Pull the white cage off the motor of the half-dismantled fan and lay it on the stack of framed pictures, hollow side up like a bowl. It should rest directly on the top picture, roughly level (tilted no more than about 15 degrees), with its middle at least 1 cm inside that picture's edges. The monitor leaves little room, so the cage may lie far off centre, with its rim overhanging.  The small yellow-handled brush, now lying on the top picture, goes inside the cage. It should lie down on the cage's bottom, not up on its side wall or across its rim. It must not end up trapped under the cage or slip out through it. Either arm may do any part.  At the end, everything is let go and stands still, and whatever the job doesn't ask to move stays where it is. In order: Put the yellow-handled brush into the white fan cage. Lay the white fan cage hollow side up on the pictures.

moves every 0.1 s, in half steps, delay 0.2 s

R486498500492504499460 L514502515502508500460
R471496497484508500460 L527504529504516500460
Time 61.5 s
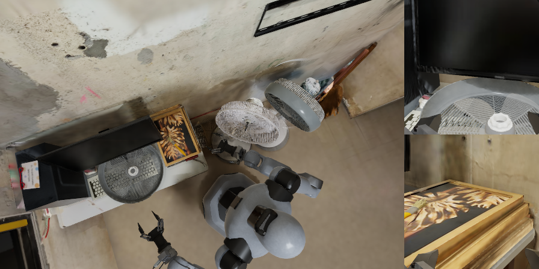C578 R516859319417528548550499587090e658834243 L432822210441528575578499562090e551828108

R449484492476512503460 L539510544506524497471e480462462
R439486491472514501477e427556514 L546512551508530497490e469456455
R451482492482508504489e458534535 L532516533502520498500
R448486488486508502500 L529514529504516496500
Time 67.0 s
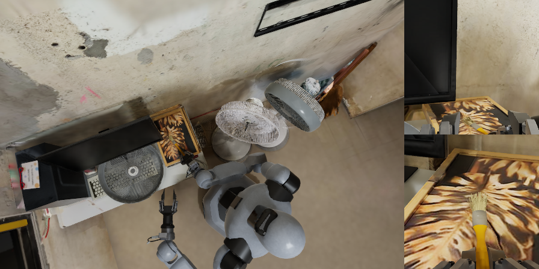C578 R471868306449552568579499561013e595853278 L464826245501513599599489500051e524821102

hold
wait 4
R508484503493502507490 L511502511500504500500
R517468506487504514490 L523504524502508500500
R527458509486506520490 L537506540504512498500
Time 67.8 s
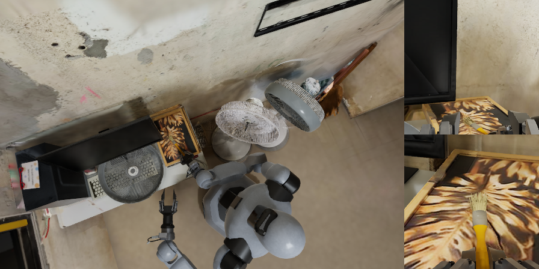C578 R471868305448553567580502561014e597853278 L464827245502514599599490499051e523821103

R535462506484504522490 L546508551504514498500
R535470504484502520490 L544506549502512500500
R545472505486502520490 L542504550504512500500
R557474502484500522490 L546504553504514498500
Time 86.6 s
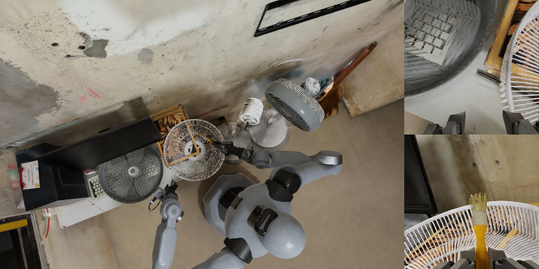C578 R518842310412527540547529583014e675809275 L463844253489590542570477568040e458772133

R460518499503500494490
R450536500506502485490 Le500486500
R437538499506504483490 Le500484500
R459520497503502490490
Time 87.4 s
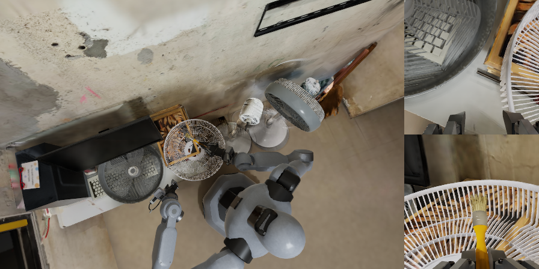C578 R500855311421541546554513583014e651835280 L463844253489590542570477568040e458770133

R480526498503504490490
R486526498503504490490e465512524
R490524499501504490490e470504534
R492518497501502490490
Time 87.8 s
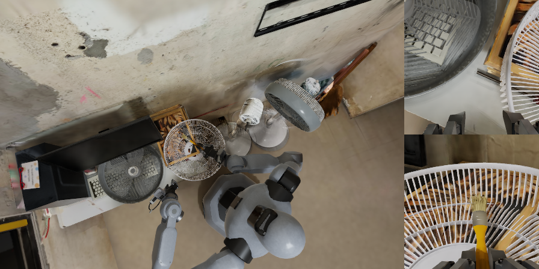C578 R496861311427547549558506581014e641842279 L463844253489590542570477568040e458769133

R494514497501502492490 Le500486500
R492514497501502494490e479500525 Le500484500
R494516499501502494490e480494537
R494514499501500494490
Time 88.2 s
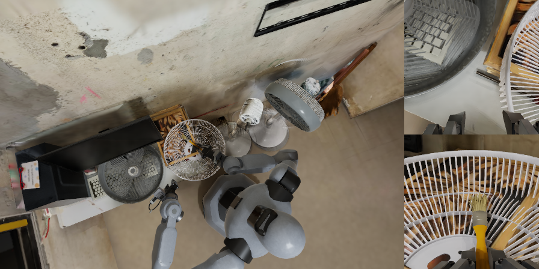C578 R494864310431551551561502580014e636843283 L463844253489590542569477568040e458768133

R494512497502500496490
R496506498
Re494494519
Re496492519
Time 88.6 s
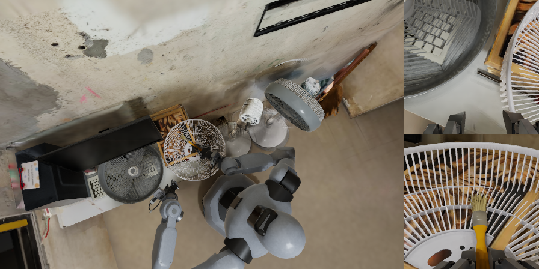C578 R493867310432552552561500579014e633843287 L463844253489590542570477568040e458768133

hold
hold
hold
hold
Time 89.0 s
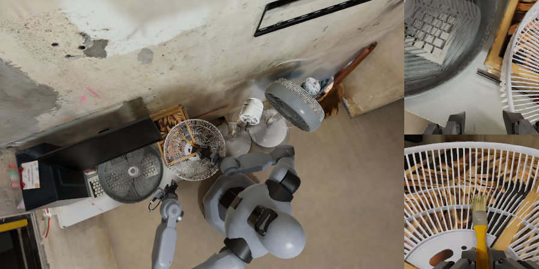C578 R493866310432552552561499579014e633843288 L463844253489590542570477568040e458767134

R502500500500500500520
R502500500500500500520
R500500500500500500517
R500500500500500500505
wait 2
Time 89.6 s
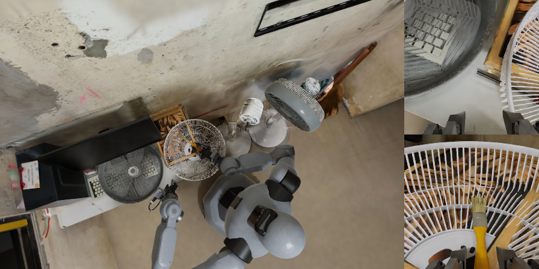C578 R493866310432552552561499579032e633842288 L463844253489590542570477568040e458767134

hold
R500478500498500504500
R500454500497500508500
R500422500498502514500
R502408498498502516500e502484532
R503402492496502521500e502480536
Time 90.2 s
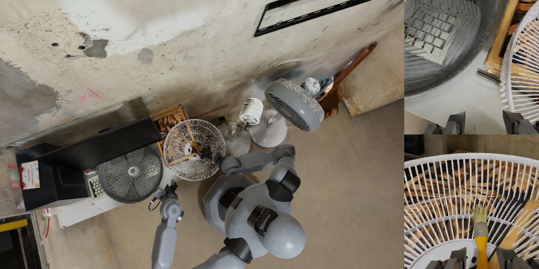C578 R493858310430549552561504579032e634842290 L463844253489590542570477568040e458767134

R501398492497502523500
R501438492497500512500
R500476500
hold
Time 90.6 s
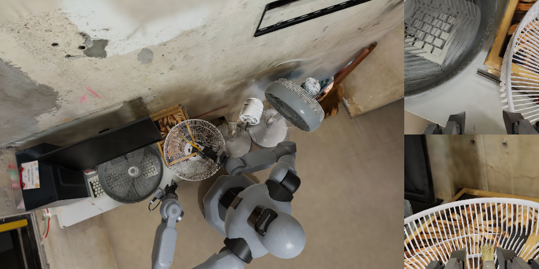C578 R494841309425542552561514578032e634840293 L463844253489590542570477568040e458767134

hold
hold
hold
hold
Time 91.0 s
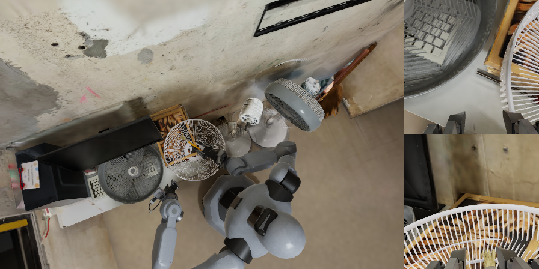C578 R494841309425542551561513578032e634840293 L463844253489590542570477568040e458767134

hold
hold
hold
hold
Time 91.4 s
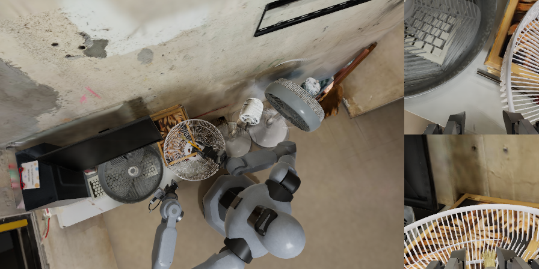C578 R494841309425542551561513578032e634840293 L463844253489590542570477568040e458767134

hold
hold
hold
hold
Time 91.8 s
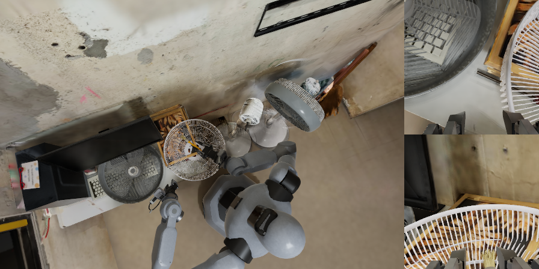C578 R494841309425542551561513578032e634840293 L463844253489590542570477568040e458767134

done
